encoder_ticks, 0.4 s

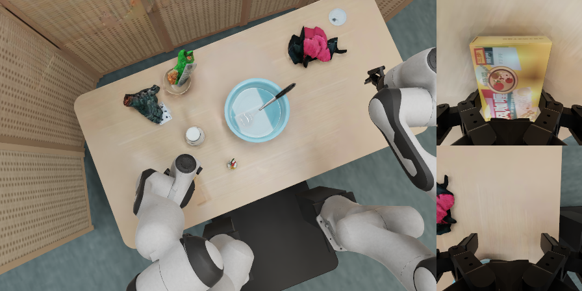R joints -7 -24 -12 -140 -6 117 30, 393 -393 322, 0 -1 -100, -100 0 0, 85. L joints 43 13 -29 -157 56 149 -27, 312 344 19, -19 28 -94, -82 -57 0, 72. Camera 325 154 1329, 7 -2 -100, -32 -95 -1
1970,1779,1912,455,1980,3374,2392,85,2538,2199,1723,266,2680,3743,1735,72

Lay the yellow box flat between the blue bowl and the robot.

1970,1779,1912,455,1980,3374,2392,85,2539,1962,1639,195,2337,3708,2043,32
